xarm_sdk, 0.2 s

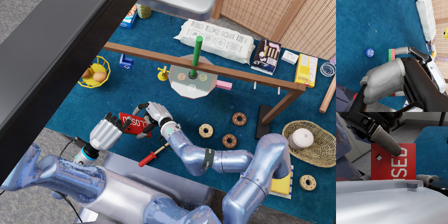R 255 80 150, -58 68 -46, 81 55 -21, 79, tips -23 58 137, -29 155 136, -29 83 76, -47 87 73, -63 88 64. L 239 120 177, 66 -32 -68, 51 -47 72, 37, tips 33 80 134, 38 136 133, 36 85 76, 53 87 71, 70 91 66. Camera 21 -129 1083, 32 13 -94, 36 -93 0
right.set_servo_cartesian([255.4, 79.9, 150.1, -155.1, -59.9, 102.2])
right.set_gripper_position(676)
right.move_thumb(-22.9, 58.2, 137.4)
right.move_index(-29.1, 154.7, 136.1)
right.move_middle(-29.3, 83.3, 76.2)
right.move_ring(-47.1, 86.6, 73.0)
right.move_little(-63.5, 88.0, 64.1)
left.set_servo_cartesian([238.7, 119.8, 176.6, 133.4, -8.0, 56.2])
left.set_gripper_position(324)
left.move_thumb(32.5, 80.3, 134.5)
left.move_index(37.9, 136.4, 132.7)
left.move_middle(35.9, 84.7, 76.5)
left.move_ring(52.9, 86.7, 71.2)
left.move_little(70.5, 91.1, 65.5)

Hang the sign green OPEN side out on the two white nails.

right.set_servo_cartesian([255.5, 79.7, 150.2, -155.1, -59.9, 102.2])
right.set_gripper_position(283)
right.move_thumb(-22.8, 57.8, 137.4)
right.move_index(-29.1, 154.3, 136.2)
left.set_servo_cartesian([238.9, 119.0, 175.3, 133.4, -8.1, 56.2])
left.set_gripper_position(0)
left.move_thumb(31.3, 91.7, 129.9)
left.move_index(36.5, 122.0, 128.2)
